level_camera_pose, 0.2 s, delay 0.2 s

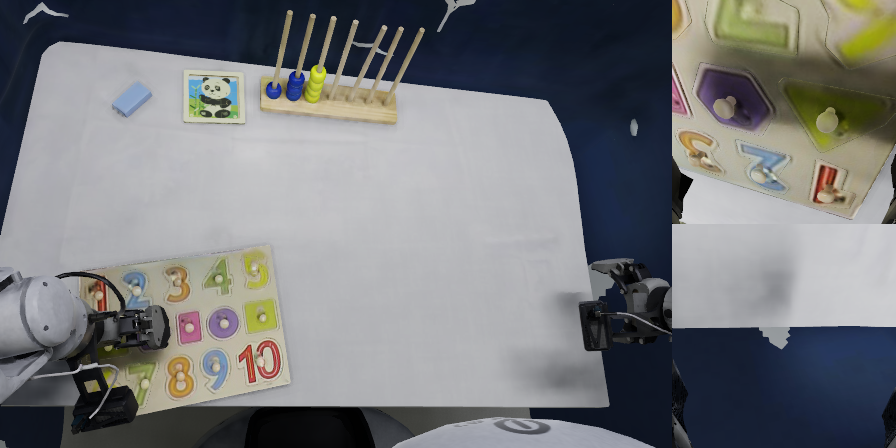R 607 749 189, -6 96 28, -20 -29 94, 118. L -143 831 116, 29 96 6, -94 29 -20, 120. Camera 850, 19 92 35, 98 -21 0
R652687297494596528480471594118 L464708279529596506406529480120

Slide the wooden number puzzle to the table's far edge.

R652687297494596528480471594117 L477708282529596506406530481120
